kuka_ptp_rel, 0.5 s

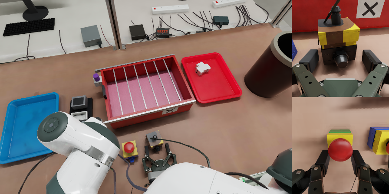R joints -87 -54 140 -72 35 113 53, 283 165 107, -1 0 -100, -1 -100 0, 45. L joints -90 55 6 -99 88 111 -153, 290 -88 13, 96 -9 -26, -9 -100 0, 83. Camera 143 -7 790, 47 -10 -88, -22 -98 -1

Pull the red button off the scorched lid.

R: PTP_REL {A1 0.03, A2 -0.07, A3 -0.08, A4 0.07, A5 0.08, A6 -0.05, A7 -0.02}
R: GRIP(4.8)
L: PTP_REL {A1 0.01, A2 0.05, A3 -0.02, A4 0.05, A5 0.00, A6 -0.01, A7 0.00}
